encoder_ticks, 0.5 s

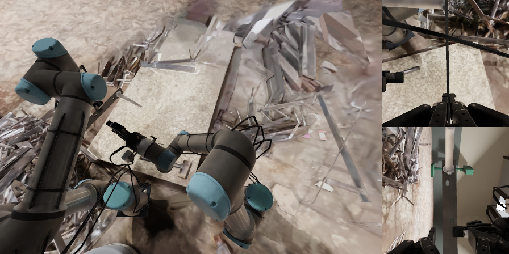R joints 145 -66 117 -234 -85 90, 267 341 436, 51 86 4, -3 -3 100, 58. L joints 84 -111 98 -78 -89 25, 346 409 462, 1 2 -100, 51 86 2, 6. Camera -98 -27 1077, 49 2 -87, 1 -100 -2
3696,1298,3382,-609,1076,3068,58,3006,786,3168,1159,1038,2334,6

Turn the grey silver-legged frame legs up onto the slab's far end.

3704,1405,3192,-537,1074,3060,58,3006,786,3168,1159,1038,2334,0
